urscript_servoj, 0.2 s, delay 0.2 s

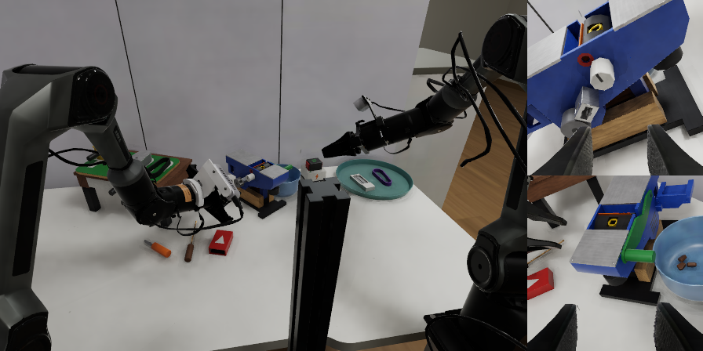R joints -13 106 -58 76 63 -107, 393 -202 185, 37 80 -46, 76 -55 -34, 41. L joints -19 128 -49 35 -57 17, 407 30 97, 59 -75 -31, -78 -44 -44, 29. Camera -224 70 498, 85 -16 -50, -18 -98 0
servoj([-0.2337, 1.8438, -1.0206, 1.3331, 1.1062, -1.8638]) # right
rq_move(150) # right
servoj([-0.3387, 2.2254, -0.8534, 0.6132, -0.9909, 0.2989]) # left
rq_move(180) # left

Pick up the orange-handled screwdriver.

rq_move(147) # right
servoj([-0.3567, 2.0637, -0.7805, 0.6117, -0.6390, 0.4909]) # left
rq_move(178) # left
